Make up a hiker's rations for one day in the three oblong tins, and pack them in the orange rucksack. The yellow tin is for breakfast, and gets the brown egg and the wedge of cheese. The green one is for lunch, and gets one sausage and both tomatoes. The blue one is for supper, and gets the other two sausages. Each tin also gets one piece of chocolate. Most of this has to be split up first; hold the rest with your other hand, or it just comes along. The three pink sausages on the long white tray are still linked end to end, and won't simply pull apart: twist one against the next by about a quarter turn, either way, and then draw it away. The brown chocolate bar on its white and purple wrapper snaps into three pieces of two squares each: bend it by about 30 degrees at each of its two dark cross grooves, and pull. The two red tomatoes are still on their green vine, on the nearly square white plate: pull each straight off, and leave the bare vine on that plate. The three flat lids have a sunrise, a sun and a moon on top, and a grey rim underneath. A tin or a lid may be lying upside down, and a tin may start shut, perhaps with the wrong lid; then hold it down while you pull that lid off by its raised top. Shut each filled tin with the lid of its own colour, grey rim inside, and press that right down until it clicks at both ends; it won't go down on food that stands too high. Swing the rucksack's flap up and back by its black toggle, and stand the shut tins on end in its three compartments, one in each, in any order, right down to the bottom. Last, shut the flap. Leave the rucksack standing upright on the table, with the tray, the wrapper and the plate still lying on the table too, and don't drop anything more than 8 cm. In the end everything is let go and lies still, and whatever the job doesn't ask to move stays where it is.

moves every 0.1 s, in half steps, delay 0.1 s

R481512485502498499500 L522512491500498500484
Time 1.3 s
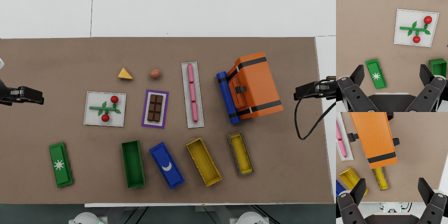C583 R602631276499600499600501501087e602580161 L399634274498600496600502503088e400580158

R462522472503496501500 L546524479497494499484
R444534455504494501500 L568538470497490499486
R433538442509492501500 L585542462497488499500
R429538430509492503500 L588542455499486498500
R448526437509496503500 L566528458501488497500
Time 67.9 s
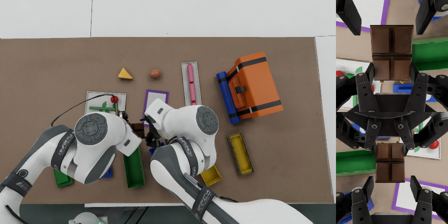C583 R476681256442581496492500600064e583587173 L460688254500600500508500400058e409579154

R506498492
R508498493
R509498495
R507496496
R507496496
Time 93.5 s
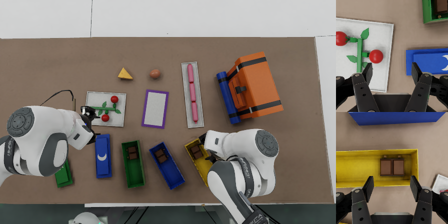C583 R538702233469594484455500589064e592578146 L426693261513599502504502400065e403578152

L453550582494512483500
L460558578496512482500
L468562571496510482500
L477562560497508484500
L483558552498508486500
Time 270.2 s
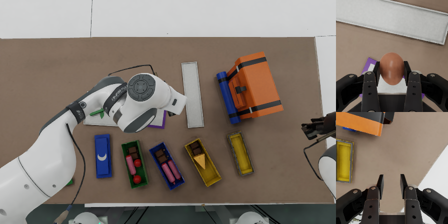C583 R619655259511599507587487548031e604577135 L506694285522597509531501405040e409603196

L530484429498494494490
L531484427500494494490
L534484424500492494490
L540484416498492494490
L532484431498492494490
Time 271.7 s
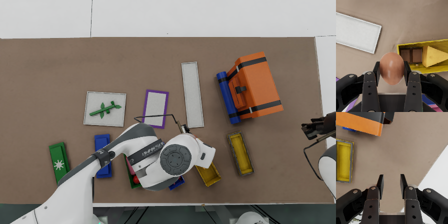C583 R619655259511599507587487548031e604577135 L526692244522597510538501408040e415590179

L546488420500492494490
L538488435500492494490
L537490433500492494490
L539492433501492496490
L545496425501492496490
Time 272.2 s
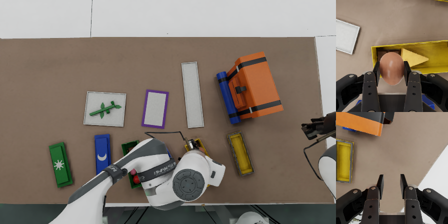C583 R619655259511599507587487548031e604577135 L532692231522597510541501409040e418588174

L537494440501494496490
L536502442503494495490
L533506452504494494490
L531510454504494494490
L531510459505496496490
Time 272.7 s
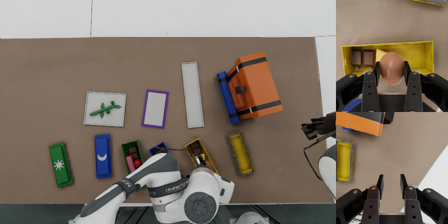C583 R619655259511599507587487548031e604577135 L539694217522597509543499410040e421588171

L525506473505496496490
L524504482505496496490
L522504489504496494490
L520506491503498495490
L520506491503498495490
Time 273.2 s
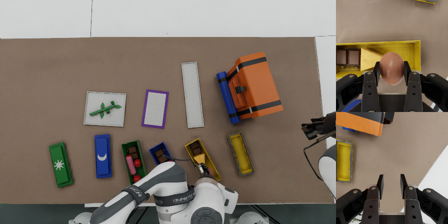C583 R619655259511599507587487548031e604577135 L542697211521597511545500411040e424588170

L520508491
L522508491503498495490
L524508490500498494490
L523508493500498494490
L522506497500498494490
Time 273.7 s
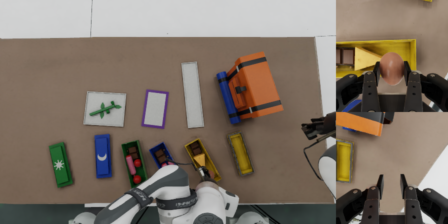C583 R619655259511599507587487548031e604577135 L543698208521597512545501411040e425588170

L519504500500498494490
L520502502
L518502505
L518502505
L518502505
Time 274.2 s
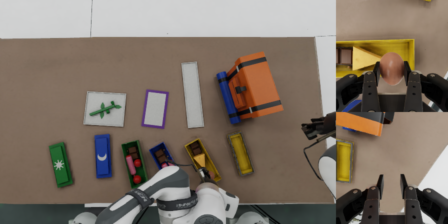C583 R619655259511599507587487548031e604577135 L543699207521597512546501411040e425588169

L517502501
L513502500
L509500501
L505498503
L506496504
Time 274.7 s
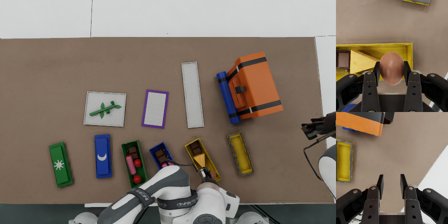C583 R619655259511599507587487548031e604577135 L545699207523596512546500411040e426589170

L503496503
L503496503
hold
hold
hold
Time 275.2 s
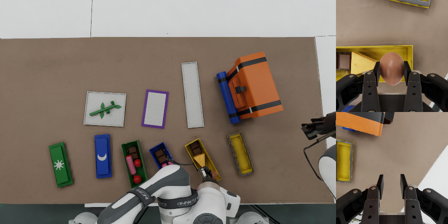C583 R619655259511599507587487548031e604577135 L545699208524596512546500411040e426589170

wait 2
L497508499
L498514501501498502490
L498526501
L500534500499496503490
L502528499
L504526499
L504520501
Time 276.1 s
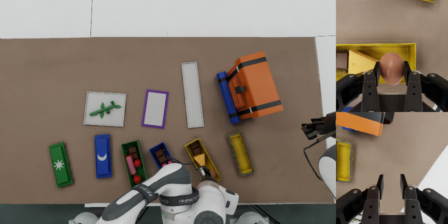C583 R619655259511599507587487548031e604577135 L545703208522597512547501412040e427590172

L504518501
L504516501
L506516500
L506516500
L504516501
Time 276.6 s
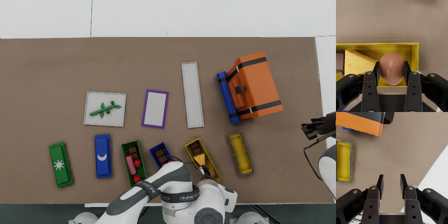C583 R619655259511599507587487548031e604577135 L545707208521597512547501412040e428592174

L504510501
L504506501
L504500501
L504498501
L504498501
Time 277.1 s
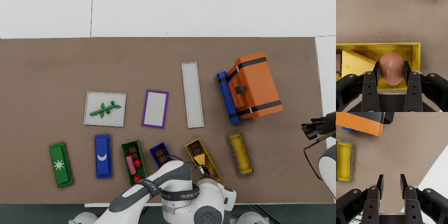C583 R619655259511599507587487548031e604577135 L545709208521597512547500412040e429593175

L504498501
hold
hold
hold
hold
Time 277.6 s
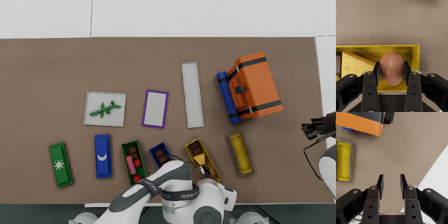C583 R619655259511599507587487548031e604577135 L546709208522597512547500412040e429593175

hold
L497500497
L497500497
L497500497
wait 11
R518514486 L498498501502500499514
R536528469 L498498501502500499507
R552542454 L496494501500500500507
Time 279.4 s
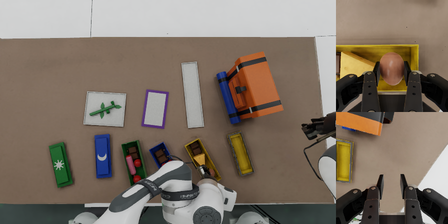C583 R620656258512599507587486548031e604577135 L546709208523597512547500412044e429593174

R564550444 L494492500
R568550436 L494488500
R548534447505496503500 L494490500
R545532445507494502500 L489480497
R547534443507494502500 L484470495
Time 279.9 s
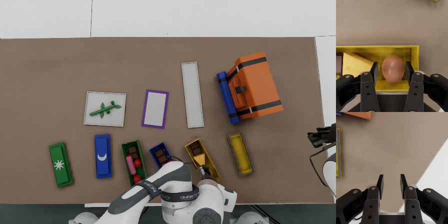C583 R631665251512599505588487545031e605577132 L546708208523596513547501412047e429592173

R556540438505494503500 L479460492
R545534445505494503500 L478464490
R548534447505494503500 L463460491495498504500
R550536446504494501500 L448458489493494504500
R556540440504494501500 L436452491493494504500
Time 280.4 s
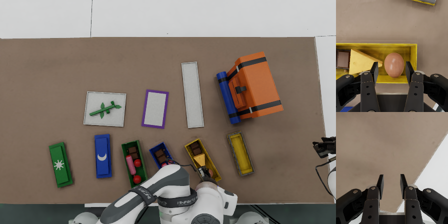C583 R641672242512599505588487546031e605577126 L544702208524596514550500413047e426589169

R543532450504494501500 L445462492496496506500
R536526455507494502500 L429466494494492506500
R531522460507494502500 L418470493491488505500
R533522460507494502500 L403470493489486506500
R525514467505496503500 L417476497494490506500
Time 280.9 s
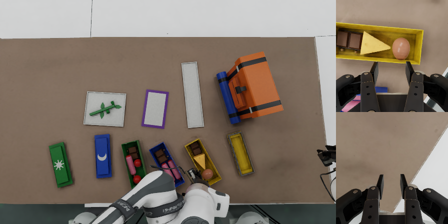C583 R649679235512599505588487546031e606578123 L534695208522597511556497417047e420583159

R515506476505496503500 L413478498496488506500
R506498486504494501500 L412482495493486504500
R501494491506494500500 L404482495491482505500
R499494492506494500500 L420484499495486504500
R499494492504494501500 L416484500495486504500
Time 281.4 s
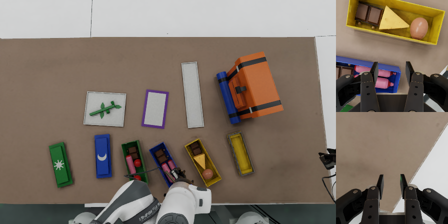C583 R652681233512599505588487546031e606578122 L518693208518598510566496425047e416579144

R501496489504496501500 L413486498492486502500
R502496493 L405488497490484503500
R503498495 L425488495492488502500
L427488490492488501500
L426490486489488499500
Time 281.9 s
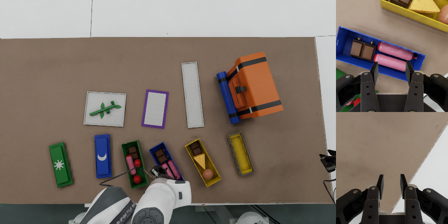C583 R651680231512599508587486547031e605579119 L502692211513599509575496434047e414579131

L417492485487486500500
R501502504 L434492485489490499500
R501502504 L434492484491488499500
R501502504 L431492482489488497500
R501502504 L421494483489486497500
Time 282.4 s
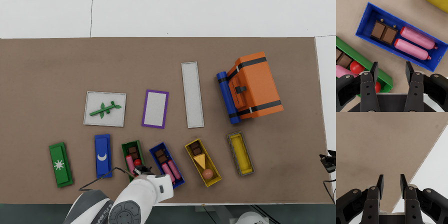C583 R651680231512599508587486547031e605579118 L486692213510599507583496444047e411579123

R501502504 L438492484491490497500
R501502504 L436494485491490497500
R501502504 L434494484489488497500
R501502504 L424496485487486498500
R501502504 L439496486489490497500
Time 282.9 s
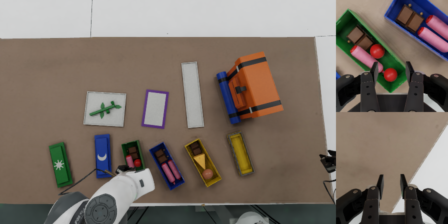C583 R651680231512599508587486547031e605579118 L471692213507600504589495455047e409580117

R501502504 L436496489491488497500
R501502504 L432498490491486497500
R501502504 L420498494489484497500
L437496493491488497500
L433496494491488497500
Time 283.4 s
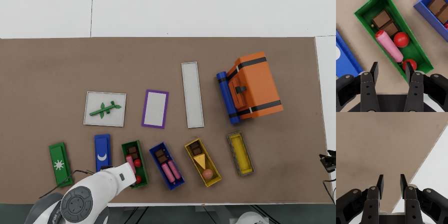C583 R651680231512599508587486547031e605579119 L456693214506600500594495467047e407581112

L429498494491488497500
R501496502 L417500495489486497500
R501496502 L432498497491490499500
L428500498492490501500
L422500498492490501500
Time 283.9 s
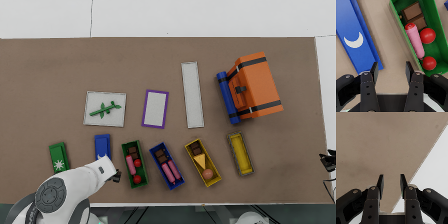C583 R652680232512599508587486547031e606579119 L442694214507600496598493481047e407582110

L411502499490488501500
L426500499492490501500
L426500499492490501500
L422502498490490503500
L411504499490488503500
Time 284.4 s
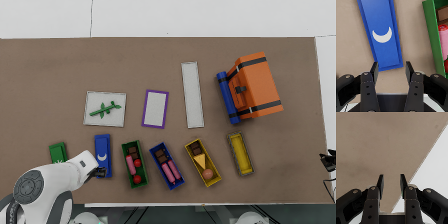C583 R652680232512599508587486547031e606579119 L427695215506600493600493493047e409582111

L428502498490490501500
L428506498490490501500
L425508501489488499500
L415512502487486500500
L432512503489490499500
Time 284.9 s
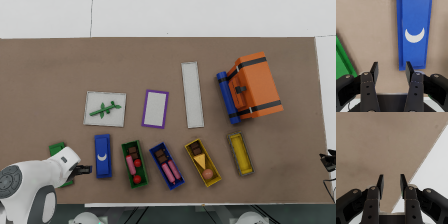C583 R652680232512599508587486547031e606579119 L412697215504599490600496505047e410582112

L430518504487490498500
L428522506487488498500
L418526507485486499500
L434522511487488498500
L433528515489490497500
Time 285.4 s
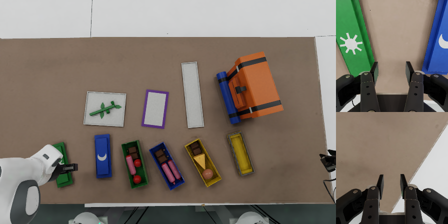C583 R652680231512599508587486547031e606579119 L397699214504599486599498517047e411580117

L437532520489490497500
L437534520489490499500
L443532518491492497500
L457524518491494497500
L466522517492496496500
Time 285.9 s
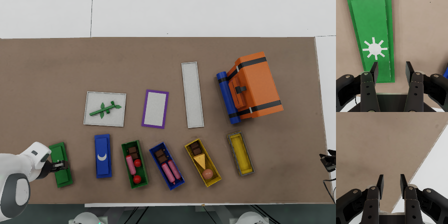C583 R652680232512599508587486547031e606579119 L385704214505598483597500526047e409578125

L472520517493498498500
L474518517
L476518516
L478516516495500497500
L477516514
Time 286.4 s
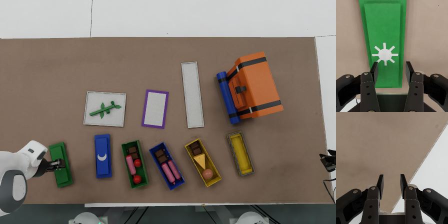C583 R652680232512599508587486547031e606579119 L381707215505598482596500528047e407578130

L477516514495500497500
L479516513495500497500
L483514514495502497500
L488510514495502497500
L492508515495502497500
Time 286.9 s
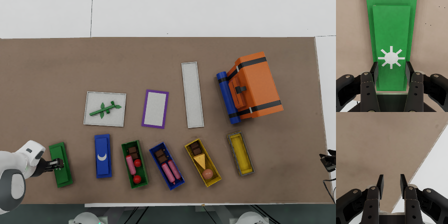C583 R652680232512599508587486547031e606579119 L378709214505598481595501530047e406577132

L492506515495502497500
L492506515
L492506515495502497500
L495506512495502497500
L498506507
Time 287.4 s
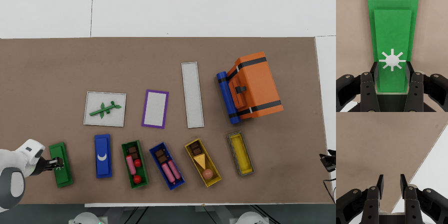C583 R652680232512599508587486547031e606579119 L378709216505598481595501530047e405577134

L501502502
hold
L501496497
L501494496
L501494496
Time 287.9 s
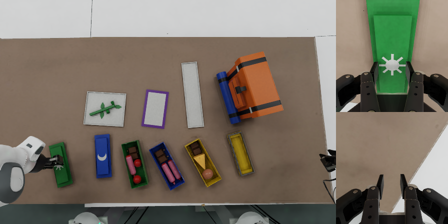C583 R652680232512599508587486547031e606579119 L377710217506597479595500530047e403577137

L501496496
L501496497
L501496497
L501496497
L501496497
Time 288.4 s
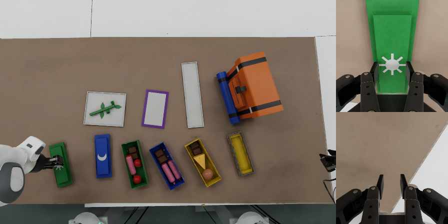C583 R652680232512599508587486547031e606579119 L377710217506597478596500529047e403577137

L501496497
L501496496
L501498496
L501500496
L501502496
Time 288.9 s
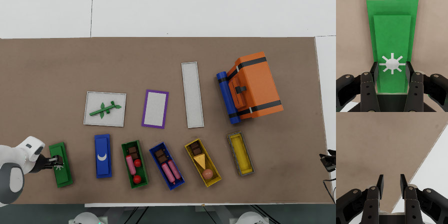C583 R652680232512599508587486547031e606579119 L377709217506598479596500529047e404577137

L501504496
L501502497
hold
hold
hold
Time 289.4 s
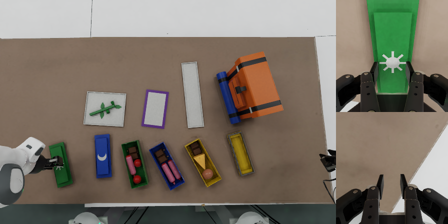C583 R652680232512599508587486547031e606579119 L377710216506598479596501529047e404577136

hold
L501500502502500499525
L501502502502500499525
L501502502502500499523
L501502502502500499509
hold
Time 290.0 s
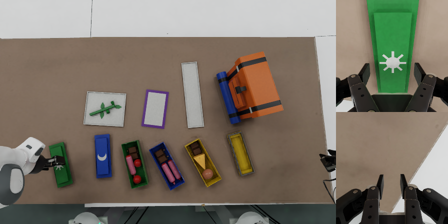C583 R652680232512599508587486547031e606579119 L377710216506598479596501529072e404577136

hold
hold
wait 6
L504508501
L504514501501502497500
L506514500
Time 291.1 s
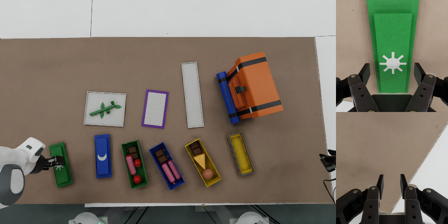C583 R652680232512599508587486547031e606579119 L377710216506598480596500529072e404577136

L506518500
L506520500
L507524502
L507522502
L508518504
